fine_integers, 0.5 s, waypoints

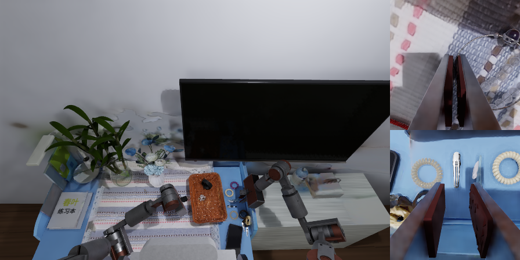R 422 -293 103, 0 37 -93, 100 0 0, 19. L 427 46 14, 10 -18 -98, -90 -44 -1, 2. Camera -51 -37 1222, 67 -1 -75, -2 -100 -1
42210,-29307,10322,-20170,-20069,-3884,1863,42739,4556,1395,25653,-16021,2714,241

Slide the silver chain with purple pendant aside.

42266,-29109,10404,-20129,-20048,-3926,1791,43669,4704,2318,25661,-16019,2729,0
